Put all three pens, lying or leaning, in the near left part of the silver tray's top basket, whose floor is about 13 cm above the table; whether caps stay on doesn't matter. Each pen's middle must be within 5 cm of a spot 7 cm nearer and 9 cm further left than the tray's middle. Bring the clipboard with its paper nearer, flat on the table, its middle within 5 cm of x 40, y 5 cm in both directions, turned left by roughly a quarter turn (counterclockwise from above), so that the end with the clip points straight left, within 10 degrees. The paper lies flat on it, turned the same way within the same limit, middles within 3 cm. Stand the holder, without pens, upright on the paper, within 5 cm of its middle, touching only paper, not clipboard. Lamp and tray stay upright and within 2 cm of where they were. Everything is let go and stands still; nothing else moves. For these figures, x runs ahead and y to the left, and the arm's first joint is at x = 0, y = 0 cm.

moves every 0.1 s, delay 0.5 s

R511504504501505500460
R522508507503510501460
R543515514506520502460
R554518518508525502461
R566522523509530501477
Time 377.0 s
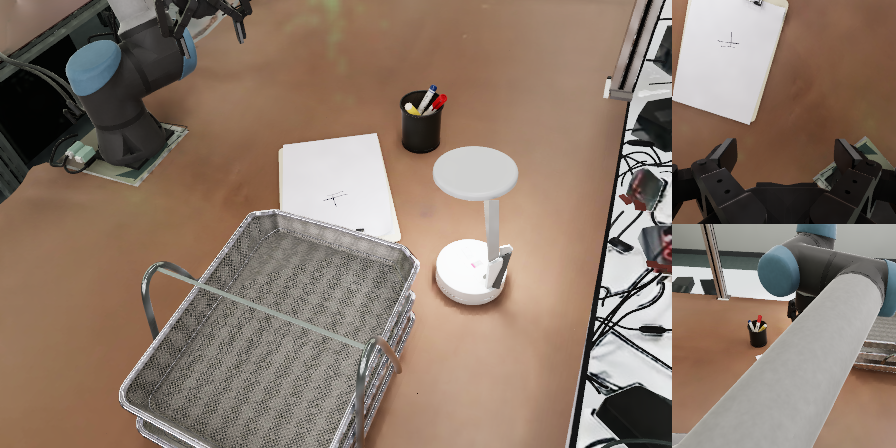C548 R438607447499600499408498461085

R568523523509531500485
R570525524509532500500
R569525524510532499500
R570524524510532498500
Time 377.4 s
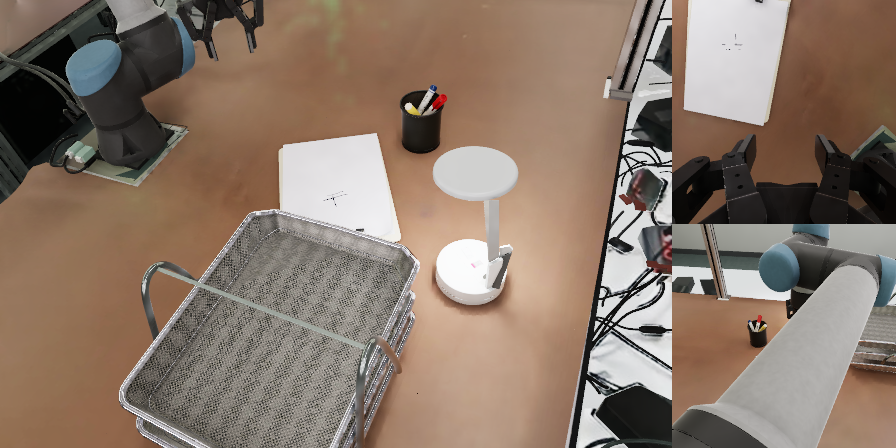C548 R451611451498600505402499481044

R570524523509532497500
R570524523508532496500
R570525523508532495500
R570524524508532494500
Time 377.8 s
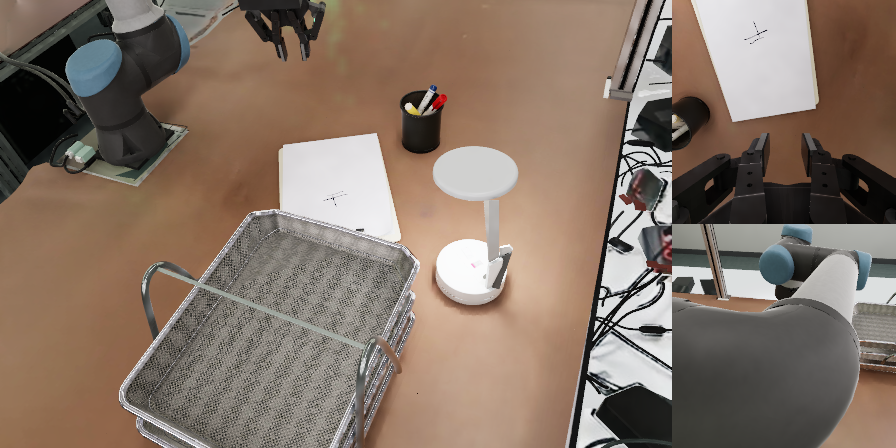C548 R476619459503599516402499520030

R570525524508532494500
R567524523506530493500
R564523521505529493500
R549518516504522495500
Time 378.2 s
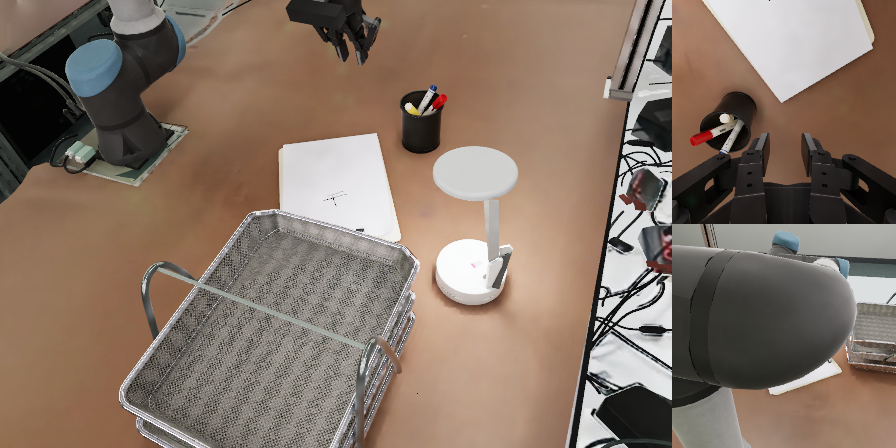C548 R501628466516596523418500558030

R536514513503517497500
R517508507501508499500
R507505504500503499500
R499502501
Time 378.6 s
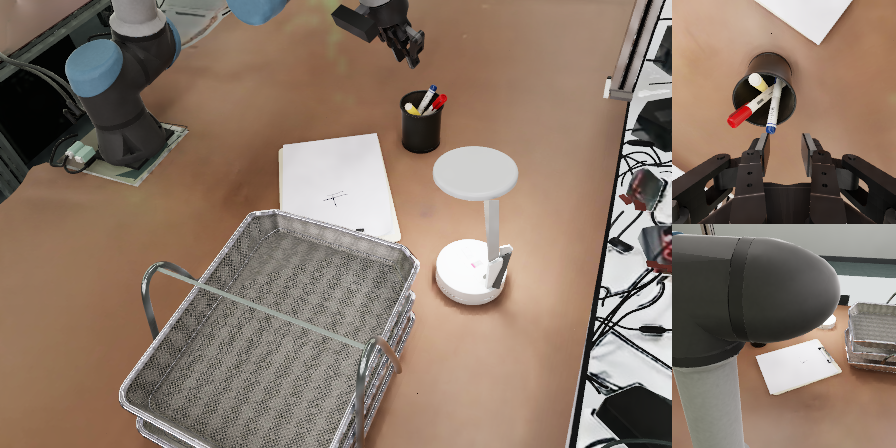C548 R526636474534592521446501584030

R499502501
R499502501
R499502501
R499502501
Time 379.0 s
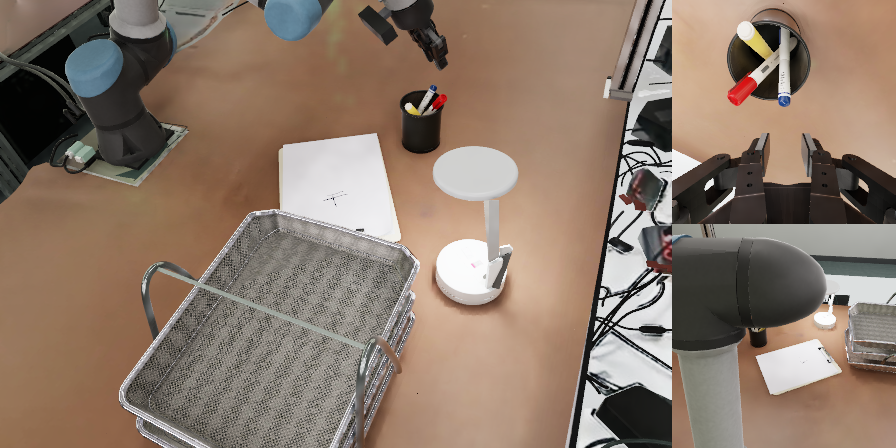C548 R535639477540590517460500591030

R499502501
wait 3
R499512499
R498524498
R497530497
R498528497500501500500
R499522497
R500519498
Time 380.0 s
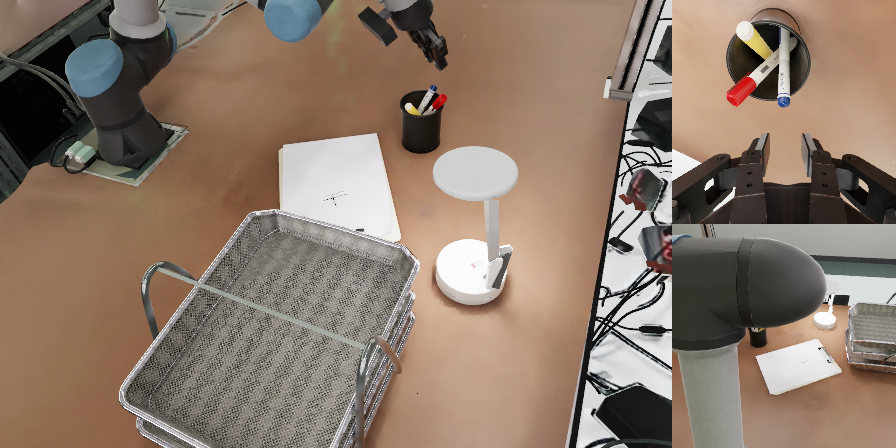C548 R535640477540590518459500591030

R500511499
R500505499
hold
hold
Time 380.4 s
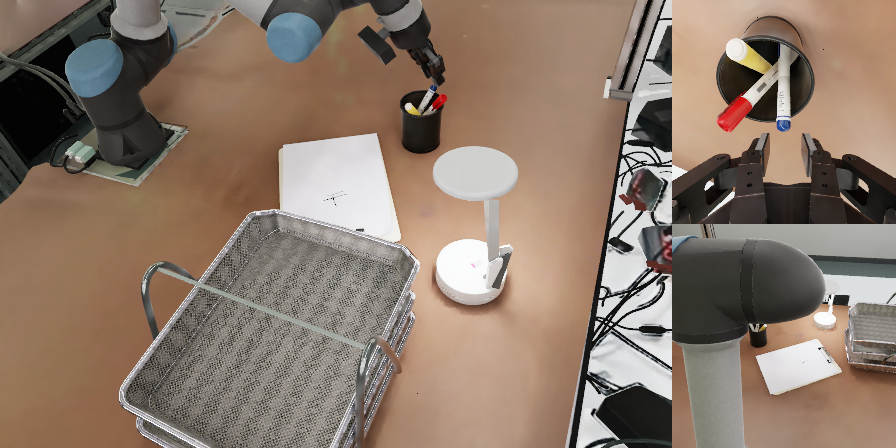C548 R534650476540590517460500591030

R500500499500500500470
R500500498500500500470
R500500499500500500471
R500500499500500500486
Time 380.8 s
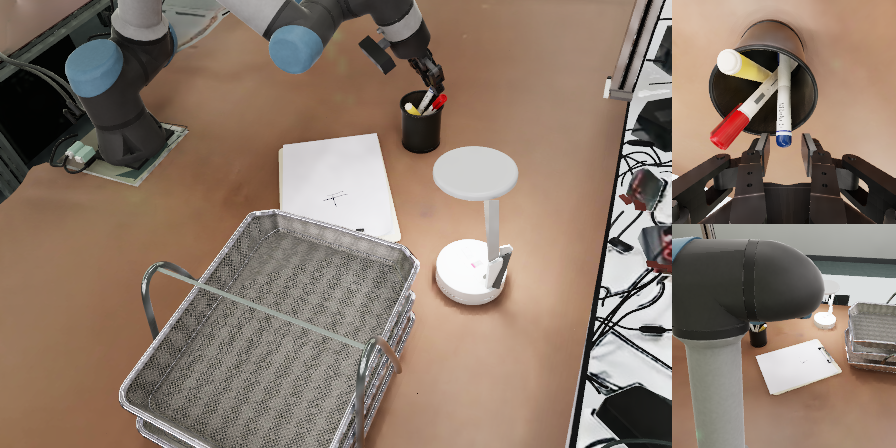C548 R534653476540590517460500591030

R500500500500500500486
R500500500500500500486
hold
hold
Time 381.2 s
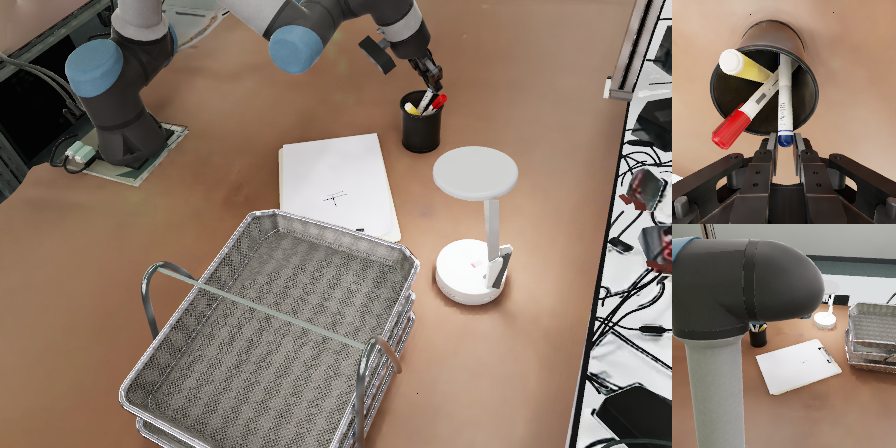C548 R535652476540590517460500591014

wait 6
R505490502
R510479504
R516465506500500501490
R518458508
R517448508498500505490
R514444507496500507490
R502440495493499512490
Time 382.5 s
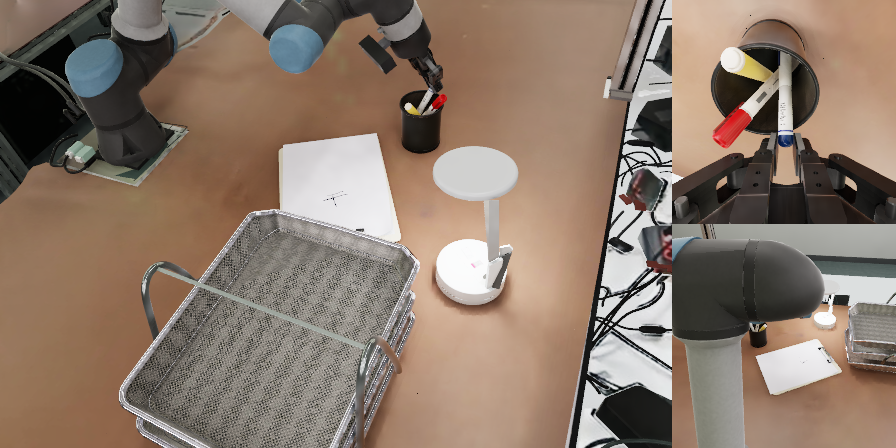C548 R536650477540590517460500592014

R492441484492497514490
R474454464493495513490
R464470451495493510490
R455484441496492507490
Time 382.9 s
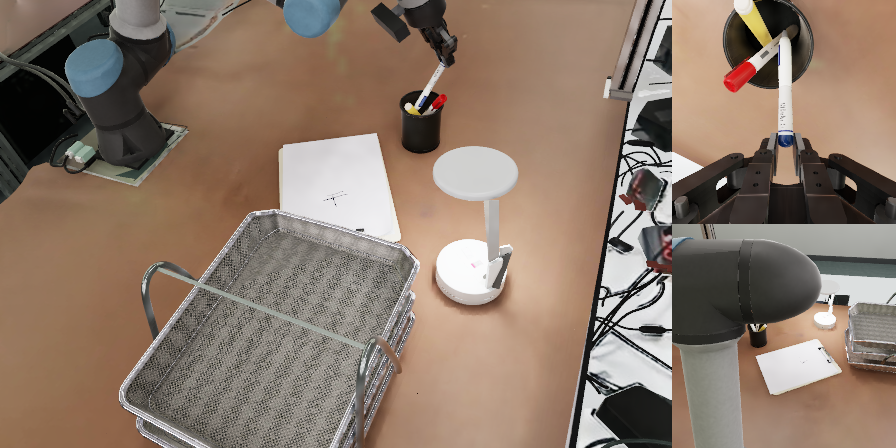C548 R541634479534593516460499592014

R455487440496492506490
R454488440496492505490
R454489440496493505490
R454489441496492505490
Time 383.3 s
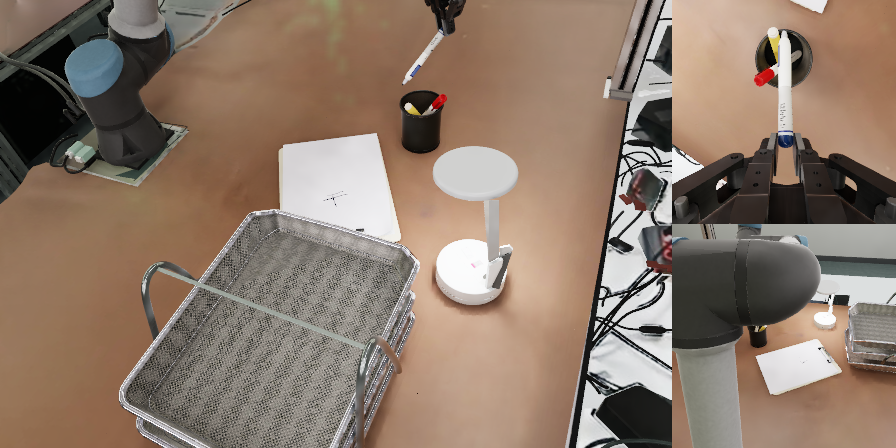C548 R534619469517598510455499589014

R454490441495492506490
R453490440495492506490
R453490440495493506490
R453490440495493505490
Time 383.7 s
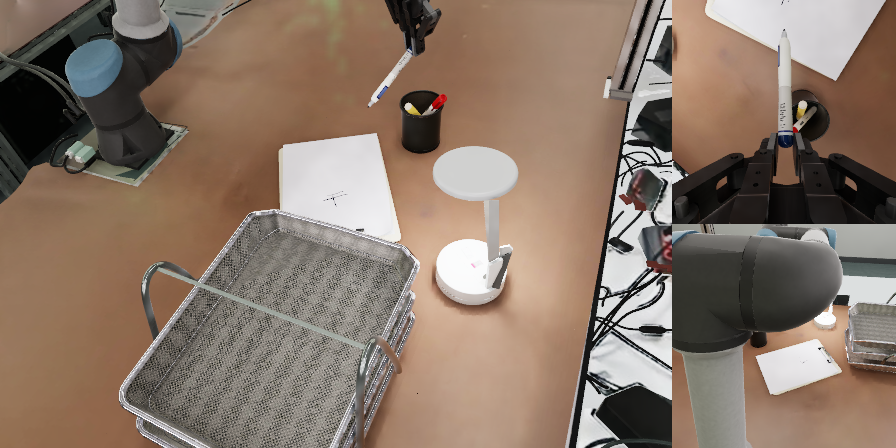C548 R518615447509599506447499585014

R454490441495492505490
R453490441495492505490
R453490441495492505490
R455491444495493505490
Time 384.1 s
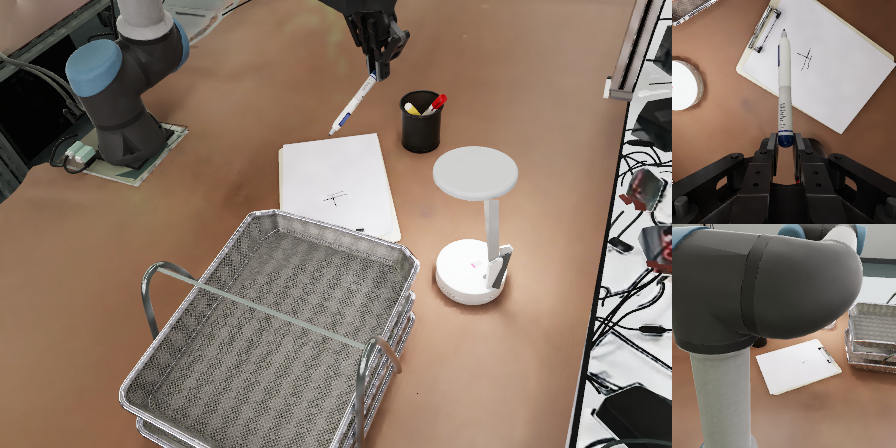C548 R501613425501600501439499579014

R458491447495493504490
R468492459496495503490
R476493468497496502490
R488496485
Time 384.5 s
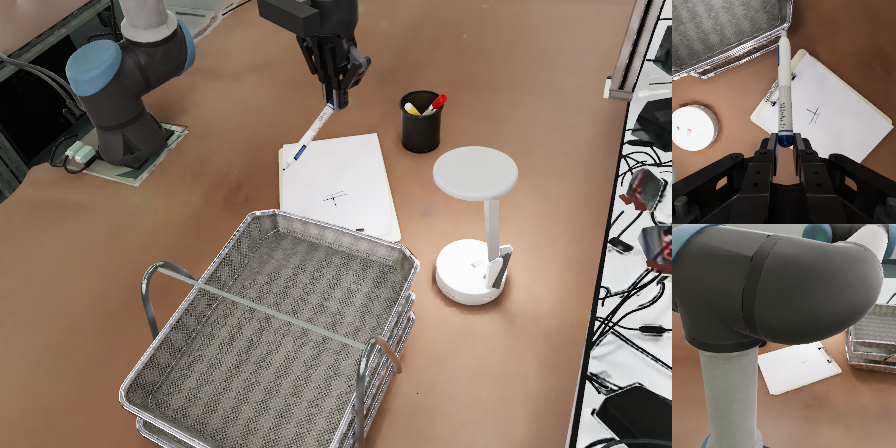C548 R484610404494600495431500573014

R495497493
R500497499
R500497499
R500497499
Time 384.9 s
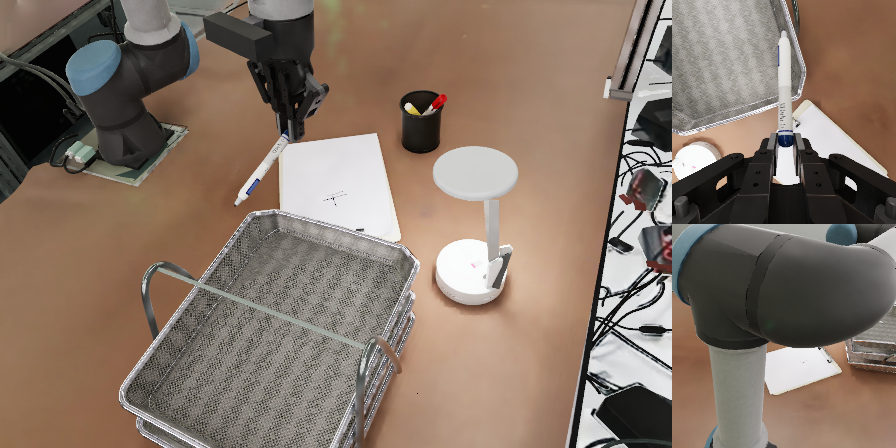C548 R471608388490599490426499568014

R500498499
hold
hold
R499509494497500502490
R497519489495500504490
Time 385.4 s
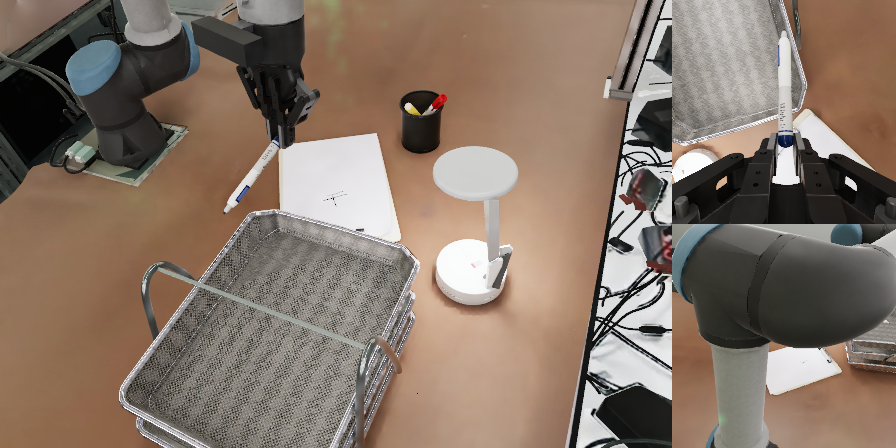C548 R470607387490599489426500567014

R495537481491500508490
R494549477489500510490
R494553478489500510490
R495550483492500509490
R496546489494500507490
R497545492495500506490
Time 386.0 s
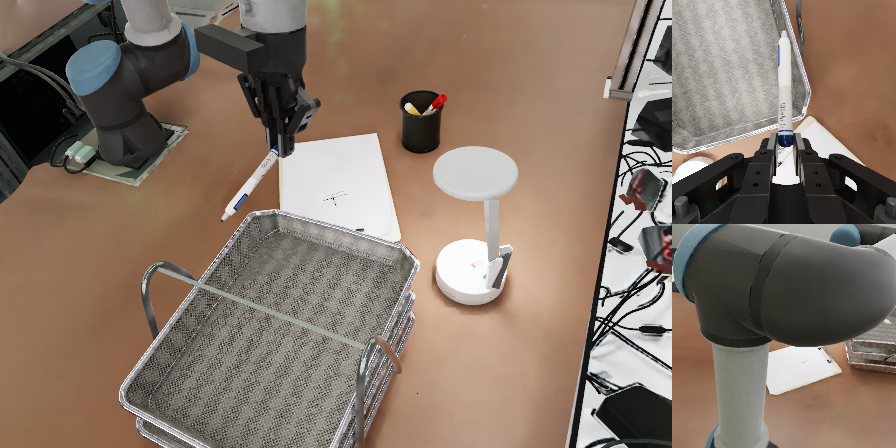C548 R469612383486598483426501567014

R498538496496500504490
R499532499498500503490
R500525501
R500522502
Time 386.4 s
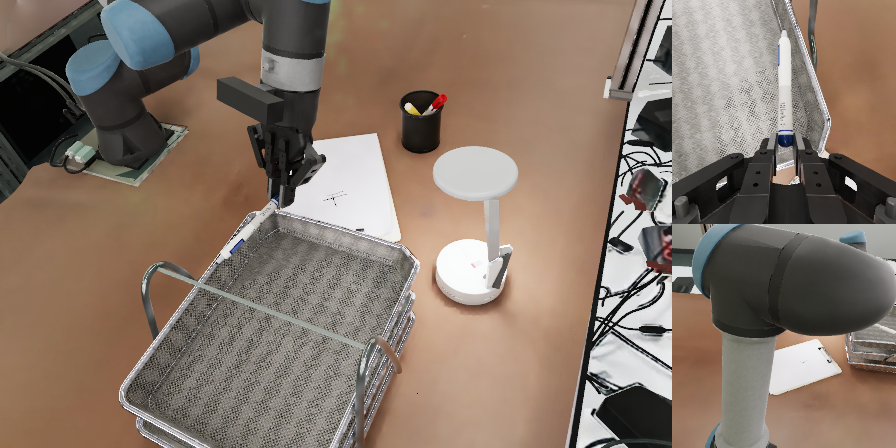C548 R467630375475592472426500567014

R501514502
R500509503
R501504503
R500504502
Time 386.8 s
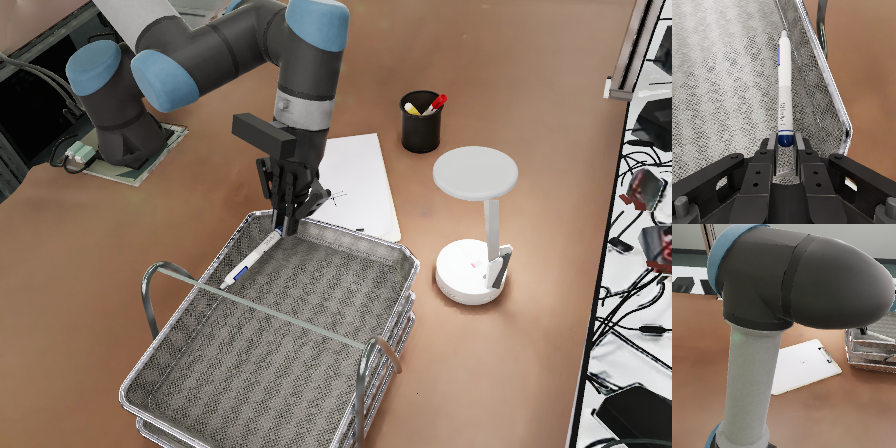C548 R466641373471590468426501567014

R501503502500500501514
R500503502500500501511
R500502502500500501511
hold
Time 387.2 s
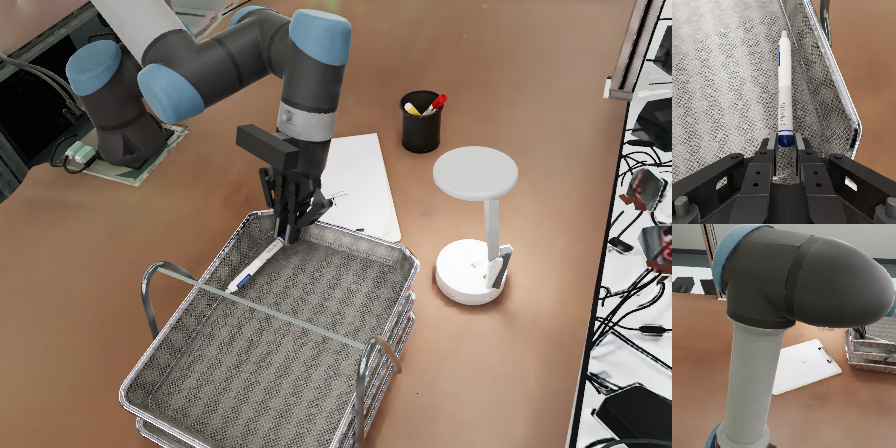C548 R466643374471590468426501567014

hold
hold
hold
R502489503
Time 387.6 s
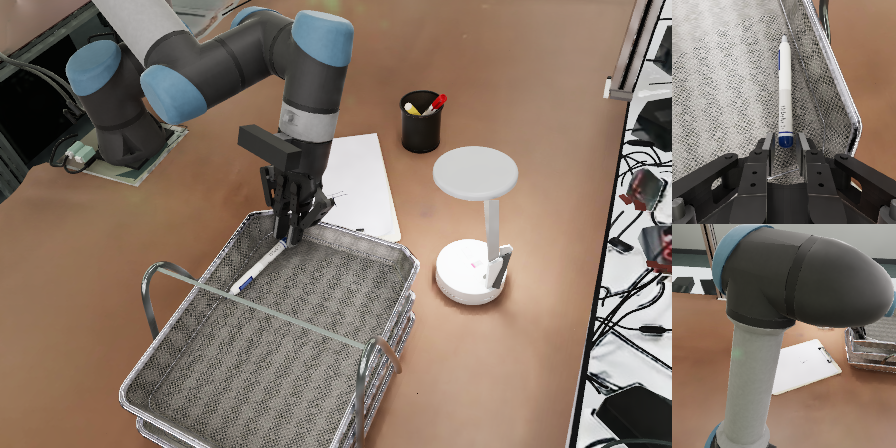C548 R466644374471590468426500567026

R503479506
R508460514501502499500
R512449520501504498500
R525452535504514494507
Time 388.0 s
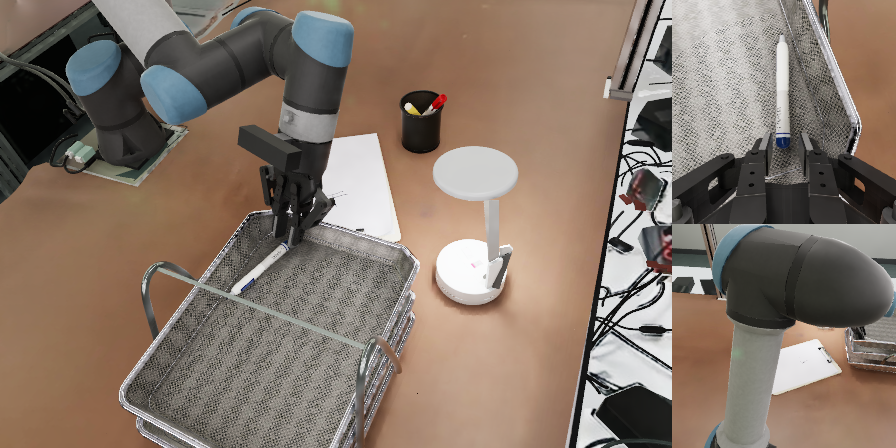C548 R466644374470590468426500567025

R534464546507521490507
R544483555509530486507
R546495556509531485500
R548504556507534483500
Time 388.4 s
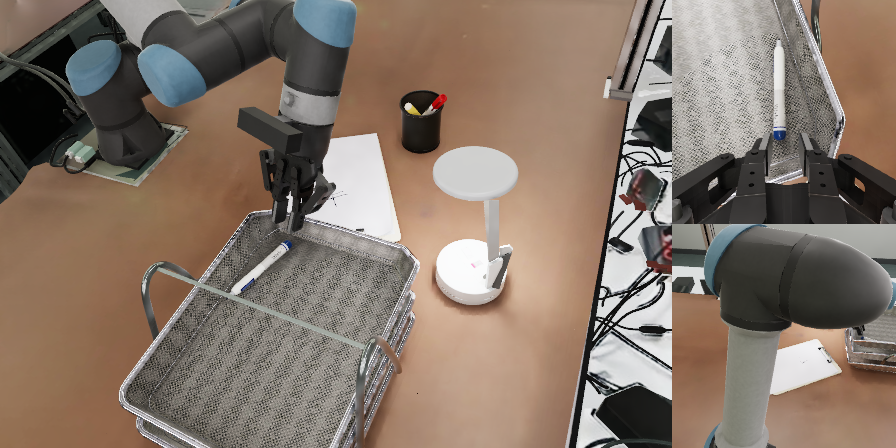C548 R469633378470591470428499569025

R548505556506533483500
R548505556504534482500
R548504556503533482500
R548505556500534481500
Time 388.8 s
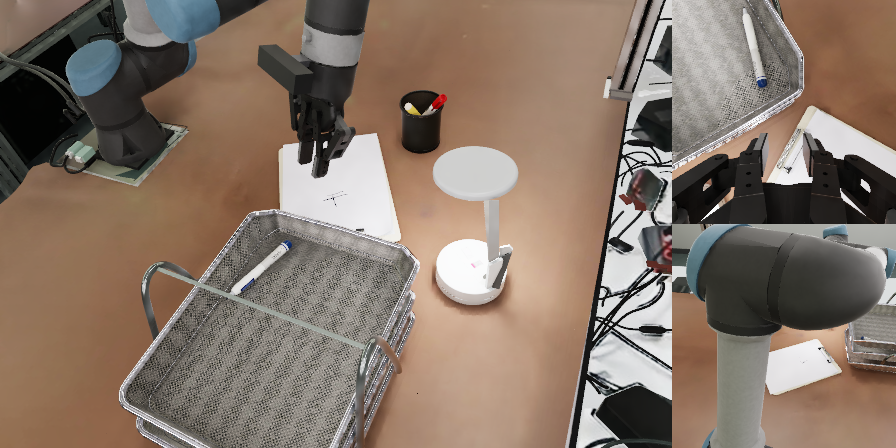C548 R482625396477597488453500588032

R548504556499533481500
R547504556496533481500
R547503555495533482500
R545507556493532483500
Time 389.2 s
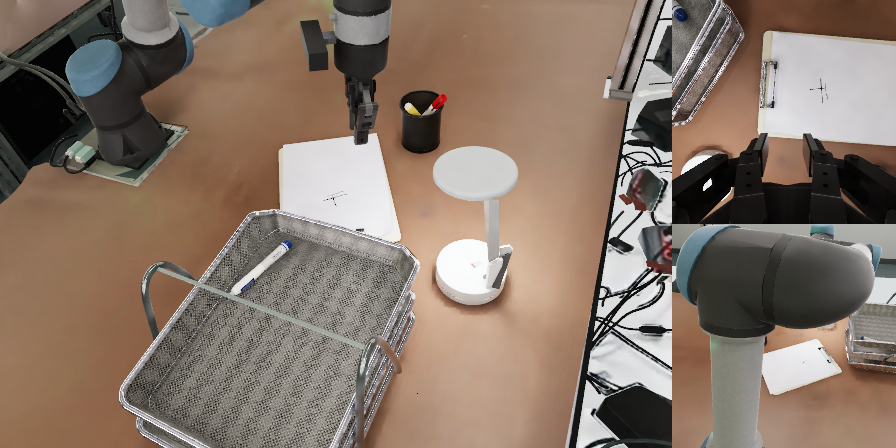C548 R500628417496600500494500600032

R544509556492531484500
R537516554492527487500
R533518551492524490500
R522519539495516494500
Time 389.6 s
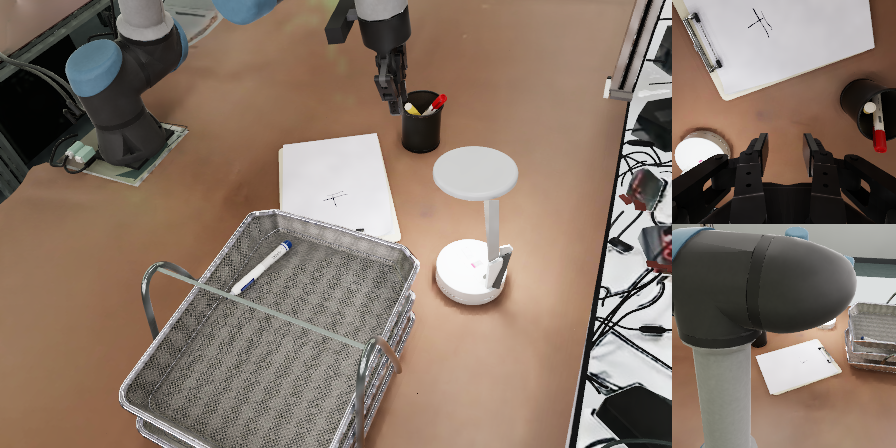C548 R517630437518598493535500594032

R516515529496511496500
R508508513498504498500
R505502506
R502498500
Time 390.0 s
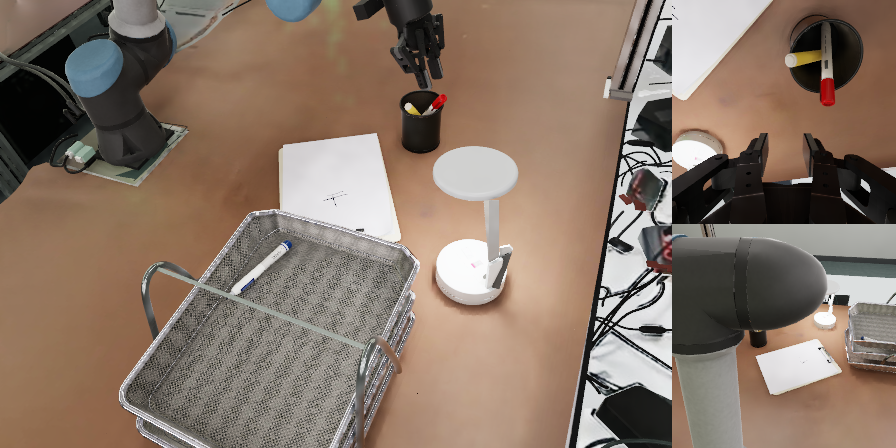C548 R532635456529592474566500575032

R501498500
hold
R501511500500499499500
R501522500500497499500
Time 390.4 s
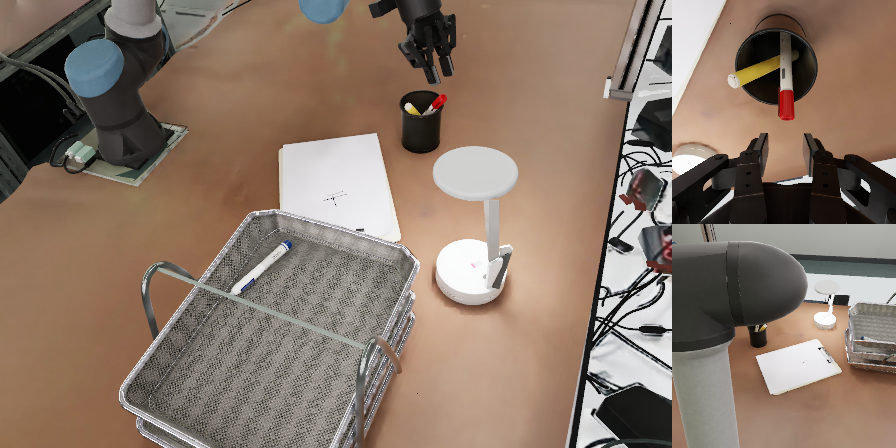C548 R536639463529590468573501569032

R500530501500496500500
R500529500500496500500
R499525500
R499521499
R499512499
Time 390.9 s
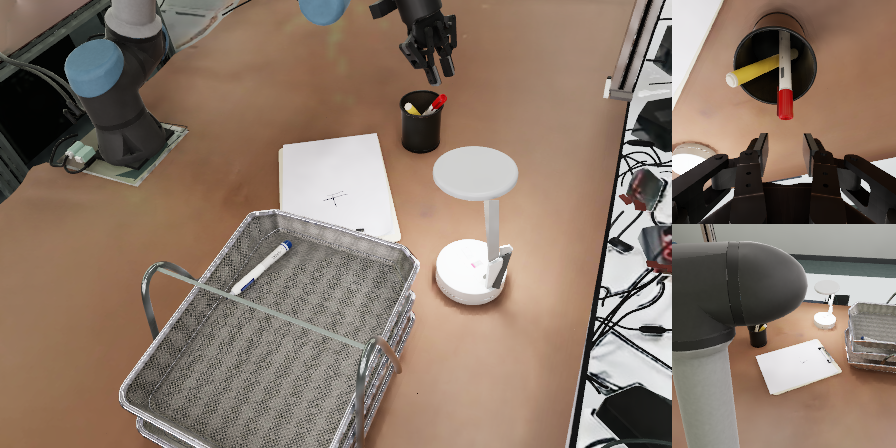C548 R536642463531590469572500570032

R499506499
R498502499
R498502499
R499502499500500501468
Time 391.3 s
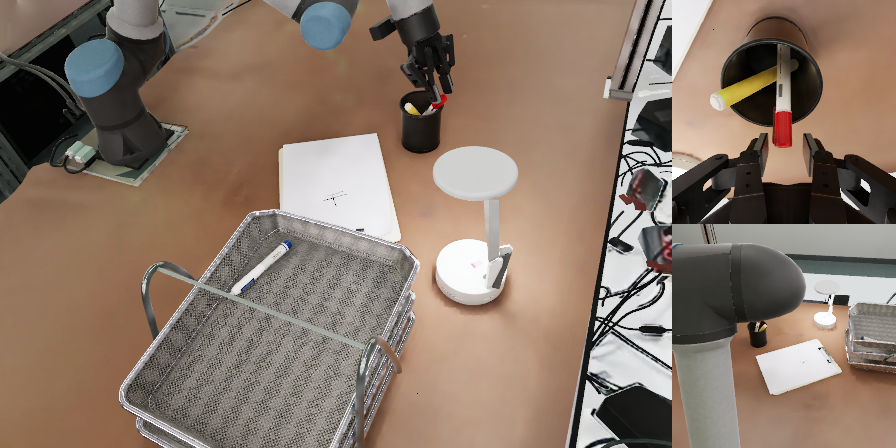C548 R537651464532590470569500572032

R499501499500500501468
R499501499500500500469
R499500499500500500484
R500500499500500500484
